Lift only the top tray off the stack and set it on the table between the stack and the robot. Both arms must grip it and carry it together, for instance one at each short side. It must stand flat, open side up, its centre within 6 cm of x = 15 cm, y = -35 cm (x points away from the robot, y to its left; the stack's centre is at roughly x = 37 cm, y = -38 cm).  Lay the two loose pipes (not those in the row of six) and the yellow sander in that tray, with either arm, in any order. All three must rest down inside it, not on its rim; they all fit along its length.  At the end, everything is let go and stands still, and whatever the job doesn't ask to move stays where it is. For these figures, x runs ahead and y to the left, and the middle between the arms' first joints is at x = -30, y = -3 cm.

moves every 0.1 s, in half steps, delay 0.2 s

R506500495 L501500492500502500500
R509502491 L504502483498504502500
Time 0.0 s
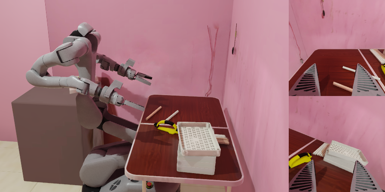C520 R503660630591540492506466406119e349625682 L510662760593535489488502401119e378599823

R522504480502500502500e509552451 L510504463496510504500
R531506472506500503500e519574432 L514502446496516504500e512530499
R548500463506500503492 L520502423496522504493e528542503
R559500453506502501492 L525502413495522507493
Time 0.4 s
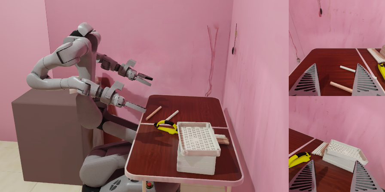C520 R505662627591542492506468406119e352632677 L511663755591537484483500401119e381601824

R574500442508502501489 L529500392495528509490
R581502435510502503493e627608408 L533498382495532509494
R587498430510502503489e636590399 L537496381497534508491
R589500428508502503493 L540496383499532506494
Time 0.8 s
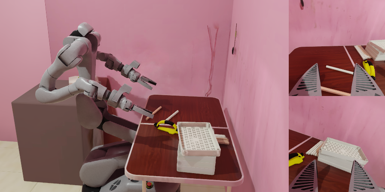C520 R517665615589546493506474404103e371653662 L515665734583543464464492407105e397610826

R589500426510502503489 L542494385501532506491e670492508
R587500426510502503493 L546490388501532506494e671482496
R587500426509502505490 L555484393502532502491
R587502426509502505494 L559478391504532502494
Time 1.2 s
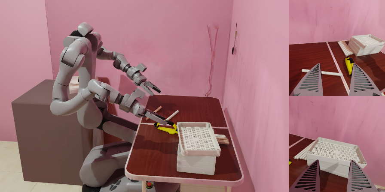C520 R531667602587549495506480402090e393664646 L518668713569549448448485416095e422614828

R586500422511504505489 L562476383506536499491e640560441
R584502423511504505493 L560472367506540499494e646570420
R582500423509504505489 L557470359506542497491e649552405
R582500423509504505493 L556468365508542495495
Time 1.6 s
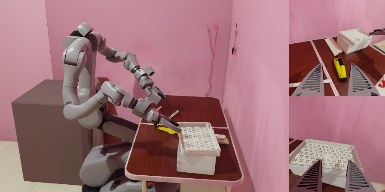C520 R548669588584554497504487401076e415664632 L524671693553555436432483429083e448618820

R583502427509502505490 L551474378509540493492
R583500429508502503494 L545480380509540493494
R576496436508502503491e589452470 L541486379510542495490
R568494444506502503495e582452475 L541486381510542495494
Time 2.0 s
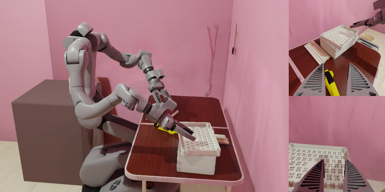C520 R565672570581559498502495400060e435656621 L533671666530560426412488455070e477621799

R555494454504502502494 L543484381509540493492
R544494459504502502500 L543480377507540491494
R529494473 L540478385505538491492
R522492484 L537476393505536491495
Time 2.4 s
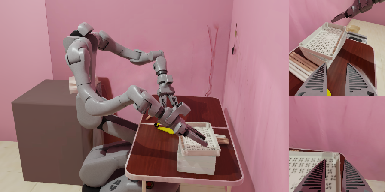C520 R574673562580561500501499400052e447649617 L539673646511565425403492478060e493611779

R513494495 L531480410505528491495
R506494499 L524480423503522492500
R504496502 L513488448502516496500
R504496504 L508490465500510498500
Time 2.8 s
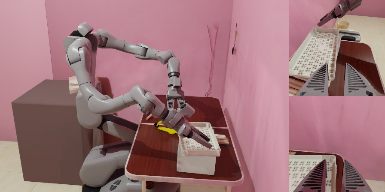C520 R578673559579561500500500400051e451646615 L546672627496569428400497502052e501596754

R504496504 L504494481
R502496504 L501496492
R502496502
R502498502
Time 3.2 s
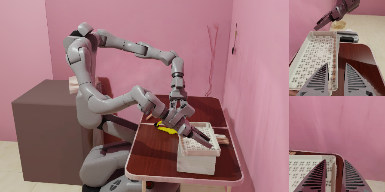C520 R578673559579561500500500400051e451646615 L547671623493569428400497506052e501592746

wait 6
R500504500 L500506498
R500510500 L498512498
R498524498 L496526498
R496538498 L496540498
R494546499 L496546498
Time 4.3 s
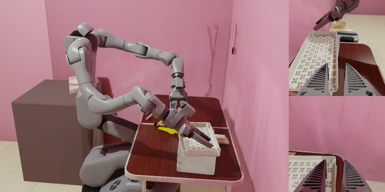C520 R578673559580560500501499400051e451646615 L547672623493569428400498507052e500593745

R494548501 L496546498
R494542501 L496540498
R496534500 L496532498
R496524500 L498522498
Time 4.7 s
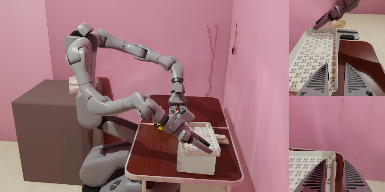C520 R578681558580560500501499400051e450647617 L546680622493569428400498507052e500596744

R496516500 L498516500
R496510500502500502460 L498510500500498500460
R498508498502500502460 L498506500500498500460
R498504498500500500468 L498504502500500500468
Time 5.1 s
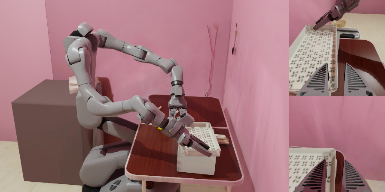C520 R578684558580561500501499400041e449648617 L546684622494569428400498507042e499598743

R500500500500500500493 L500504504500500502492
R500500500500500500495 L500504502
L500504502
L500504502
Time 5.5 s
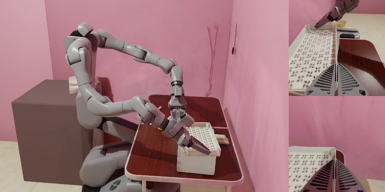C520 R578685558579561501501500400005e449648617 L546684622494569428400498507004e499598743

L500504502
L500504502
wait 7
R500492500 L500496502
R500486500 L500490502
R492474503 L494476505
R486466503 L489464507
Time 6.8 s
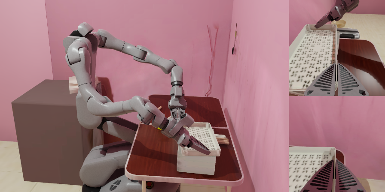C520 R577685558579561501501500400005e449648617 L546684622493569428400498507004e499598743

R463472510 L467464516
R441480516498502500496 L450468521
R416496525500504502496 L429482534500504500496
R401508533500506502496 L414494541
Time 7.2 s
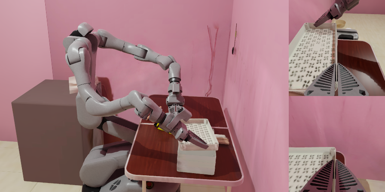C520 R573677560580560501501500400005e445650617 L542678624494569428400498507004e500598750

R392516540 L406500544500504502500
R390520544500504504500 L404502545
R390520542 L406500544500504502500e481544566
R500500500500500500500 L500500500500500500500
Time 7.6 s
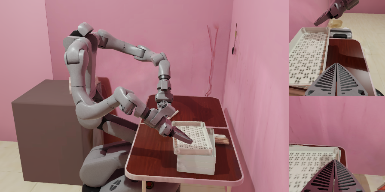C520 R555675566580560498498499400000e432657621 L525677631492569428400498509000e500602763

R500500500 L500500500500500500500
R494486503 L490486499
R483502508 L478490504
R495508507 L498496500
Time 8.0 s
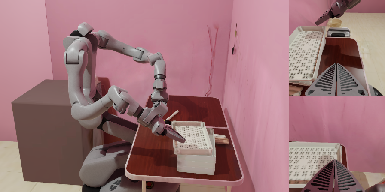C520 R549675568580559497497499400000e426660623 L520677634492570429400499510000e498606768

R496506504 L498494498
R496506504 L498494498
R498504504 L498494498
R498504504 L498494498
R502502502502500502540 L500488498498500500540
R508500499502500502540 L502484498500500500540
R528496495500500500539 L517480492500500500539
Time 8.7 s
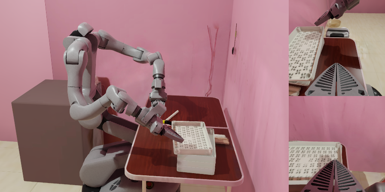C520 R548675569580560497497499400006e425660623 L519677634492569428401499510005e498606769

R541494490500498500516 L533474484500500500516
R560492479500498500507 L554476474498500500507
R573490472 L569482466
R572490476500498500500 L571486464498498498500
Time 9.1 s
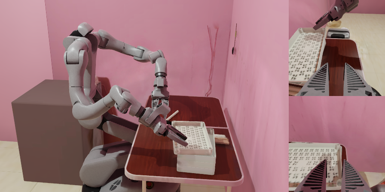C520 R553676567580561498497500400048e430658622 L523674633491570429400497510048e499603766

R564490477 L565488465
R544490483 L544492475
R531492491 L528492483
R516496498e521492504 L513492489
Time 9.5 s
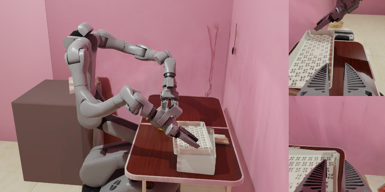C520 R565675562579561499498500400049e440653618 L536673627492569428400497508048e501599757

R508496501e515496504 L503494494
R504498502 L500496496
R502498500 L500496498
L500496498
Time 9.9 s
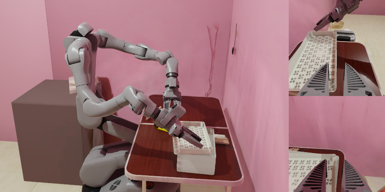C520 R568675562579561499498500400049e443652618 L538672626492569428400497508048e501597754

L500496498
L502496498
L502496498
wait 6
R500508498 L500510500
R500514498 L500518500
R498532498 L500536502
R498544498 L500550502502498502500
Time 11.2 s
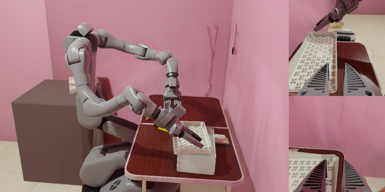C520 R569674562580560499498500400049e443652619 L538673625492569428400498509048e501597754

R496548500 L498550500
R496544502 L498544498
R496534502 L498532500
R498524504 L498520500
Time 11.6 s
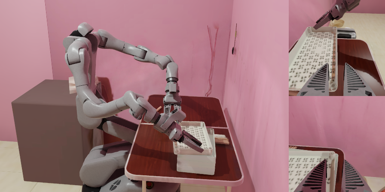C520 R569681561580560498498499400049e443653620 L539681626493570429400498508048e500600752

R498514504502498502460 L498510500500500500460
R498510504502498502460 L498506500500500500460
R498506502500500502469 L498504500500500500470
R500502502500500500495 L500504500
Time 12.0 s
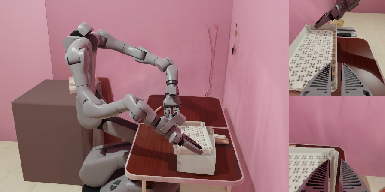C520 R568684561579561499498500400018e442653621 L539684626493570429400498508017e500602752

R500502504 L500504500
R498504504 L498504500
R498504504 L498504500
R498504504 L498504500
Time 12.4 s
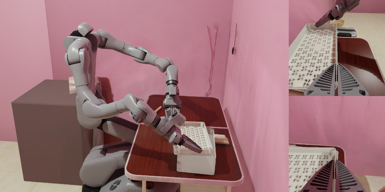C520 R568684561579561498498500400004e442653621 L539684626493569428400498508004e500602752

R498504504
R498504504
R498504504
R500504504
R500502504
hold
R500502504
R500502504
R500502504
R500496502 L500496500
R500490502 L500488500
R494476505 L492476503
R489464507 L488464505
R465466516 L469464515
R442476522500502502496 L450468523498502500496
R417492531 L427482534
